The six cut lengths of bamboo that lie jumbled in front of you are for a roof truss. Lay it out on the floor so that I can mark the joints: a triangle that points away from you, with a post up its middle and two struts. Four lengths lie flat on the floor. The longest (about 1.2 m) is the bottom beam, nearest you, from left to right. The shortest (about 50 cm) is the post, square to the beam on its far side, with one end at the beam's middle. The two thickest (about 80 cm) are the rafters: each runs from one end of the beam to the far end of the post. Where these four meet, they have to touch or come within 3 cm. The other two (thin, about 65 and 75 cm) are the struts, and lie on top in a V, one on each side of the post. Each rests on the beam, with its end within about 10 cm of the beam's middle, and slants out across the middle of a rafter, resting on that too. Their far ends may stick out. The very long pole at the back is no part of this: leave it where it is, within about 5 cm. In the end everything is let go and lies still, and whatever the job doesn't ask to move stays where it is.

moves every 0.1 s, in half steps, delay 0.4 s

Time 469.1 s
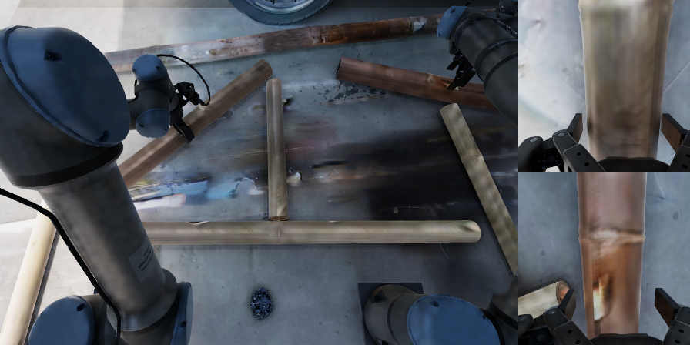C567 R670696418500600500526500597087 L433707371500600500570500429087

R500528498 L429416439502484500500
R500520500 L402452408500476500500
R500516498 L397474404500476500500
R500508498 L393494399500474500500
L393496401500474502500
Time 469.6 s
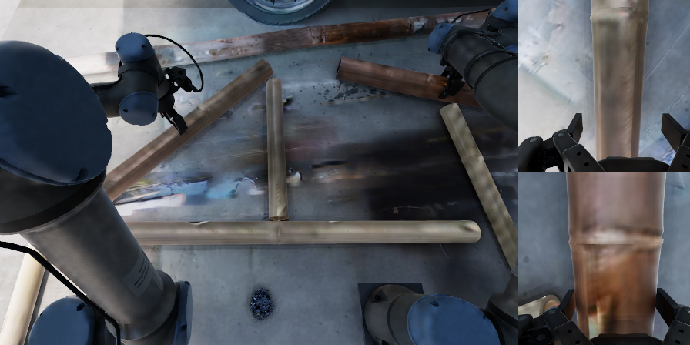C567 R670707418500600500526500597087 L425686363500600500574500433087

L393498399500474502500
L393498401500474500500
L391498399502474500500
L391498401502474500500
L393498399500476500500
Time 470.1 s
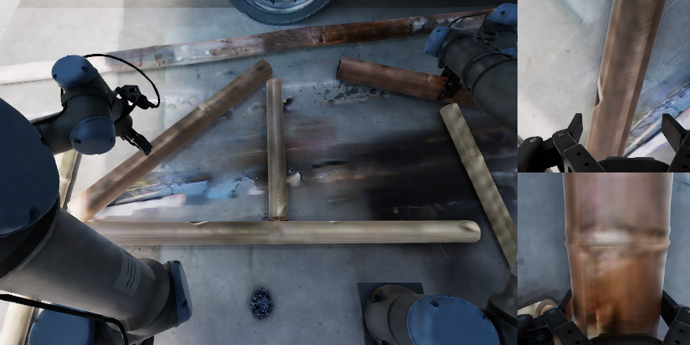C567 R670708418500600500526500597087 L404684342499600500585500448087

L393498401500476500500
L393500399500474500500
L393500397500474502500
L393498397500474500500
L393498399500474500500
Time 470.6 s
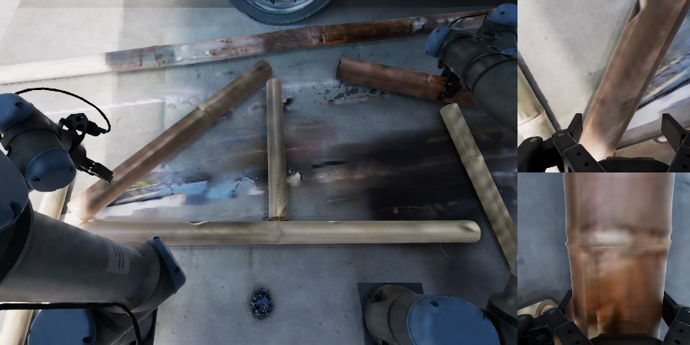C567 R670708418500600500526500597087 L377684316500600500595500468087

L393504399500474500500
L395512398500476500500
L410528413500480500500
L428538429500482500500
L451540457500488500500
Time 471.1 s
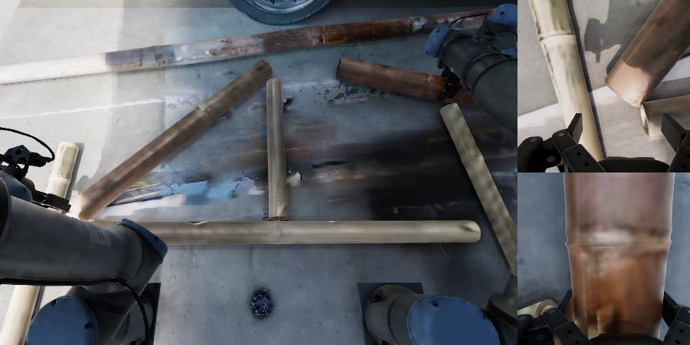C567 R670708418500600500526500597087 L354684295500600500599500487087

L468534467500492500500
L484520486
L491506493
hold
hold
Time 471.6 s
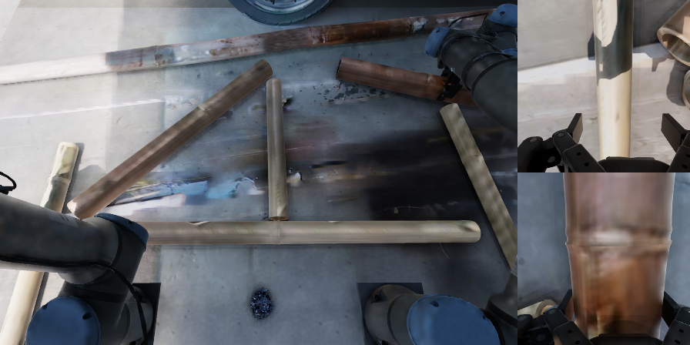C567 R670708418500600500526500597087 L339691281500600500600500499087

hold
R500500502500500500460 L498514500
R500500502500500500460 L498530500
R500498500500500500460 L500554500
R500500500500500500460 L502566500
R500500500500500500460 L504564500
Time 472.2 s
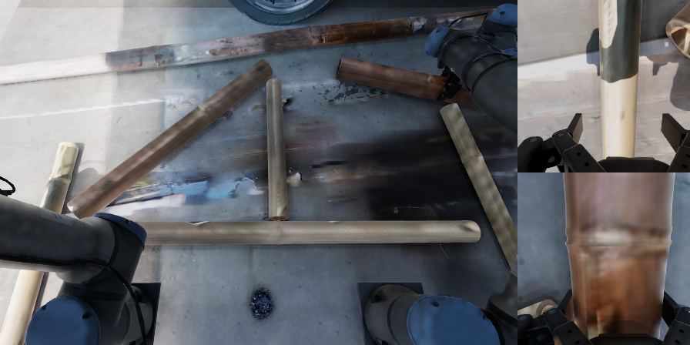C567 R670708418500600500526500597087 L338693280500600500600500500087

R500500500500500500460 L504554500
R500490500 L502538500
R500480500 L502530500
R500458500 L502520500
R500436504 L502516500
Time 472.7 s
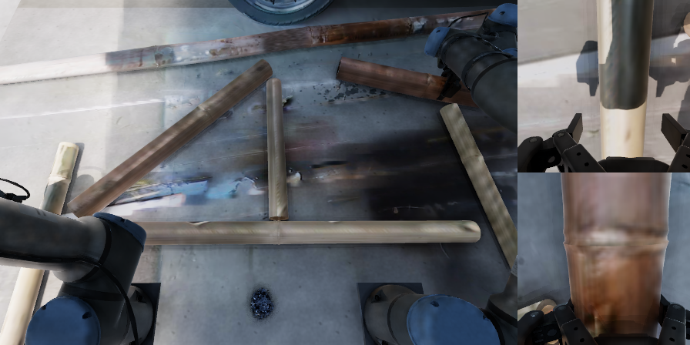C567 R670708418500600500526500597075 L338705280499600500600501500087

R500408504 L502508500
R501390506 L502504500
R501398506
R501420506
R501456506
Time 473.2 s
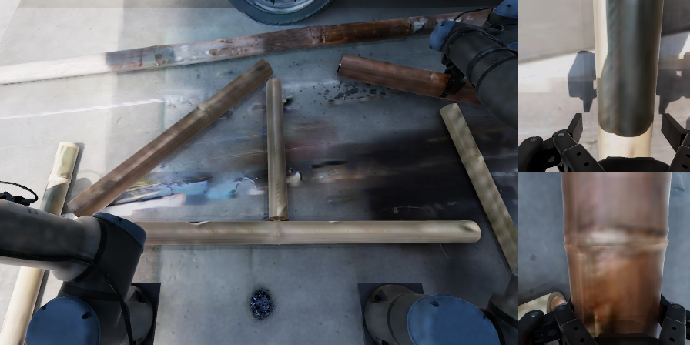C567 R670697417500600499526501597075 L338710280500600500600500500087

R501476506
R501490506
R500492504
R500492504
R500492504
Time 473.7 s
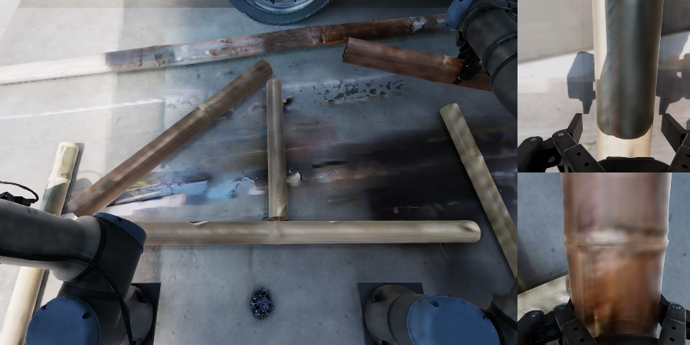C567 R670685418500600499526501597075 L338710280500600500600500500087

R500492504
R500494504
R500496502
hold
hold
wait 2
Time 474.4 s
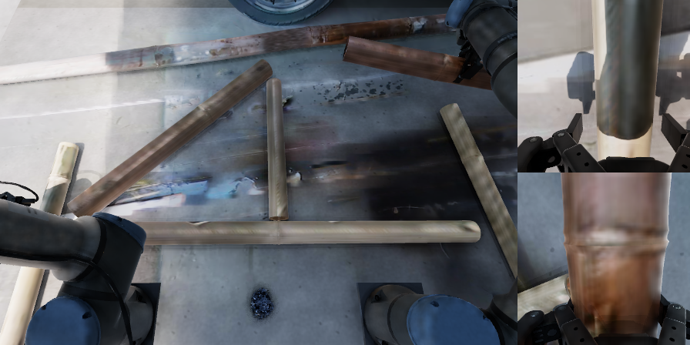C567 R670685418500600500526500597075 L338710280500600500600500500087

R487498491 L500500500500500500460
R472496485500504500490 L500500500500500500460
R442494468500510500490 L500500500500500500460
R423492460500516500490 L500500500500500500460
R395494443500520500490 L500500500500500500460
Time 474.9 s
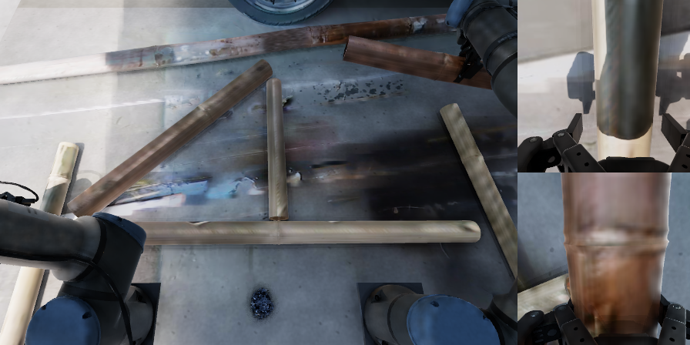C567 R670684418500600500526500597075 L338710280500600500600500500087

R383496438500524500490 L500498500500500500460
R372500429500524500490 L500498500500500500460
R374500433500524500490 L500498500500500500460
R374500431500524500490 L498486500
R374500433500524500490 L498474500
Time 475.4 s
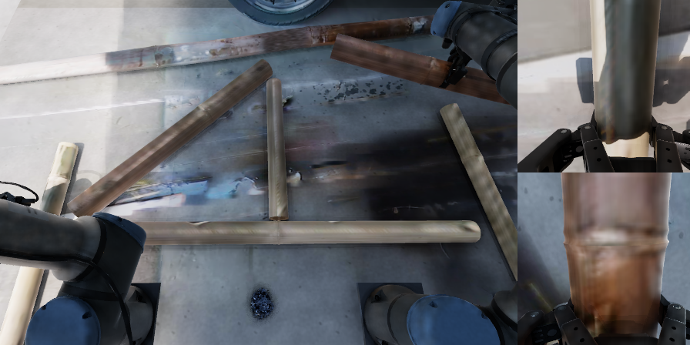C567 R651683408500600500538500593075 L338710280500600500600500500050

R374500431500524500490 L498446500
R374502431500524500490 L498426500
R374504431500526500490 L496390500
R374506431500524500490 L496370500
R381530436500522500490 L496382500
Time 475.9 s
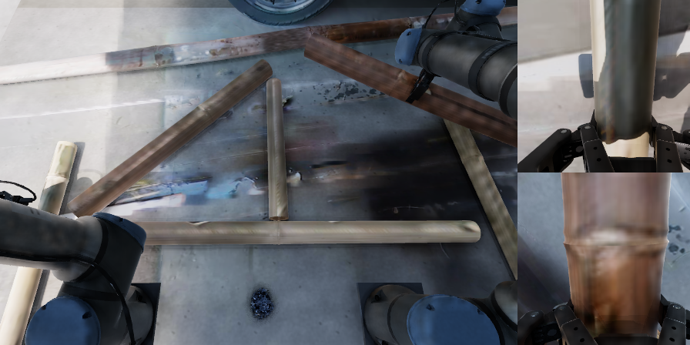C567 R621683392500600500555500584075 L339706280500600500600500500050

R389554439498520500490 L496410500
R432580463498514500490 L498456500
R470590481498506500490 L496478500
R500586496
R501572494
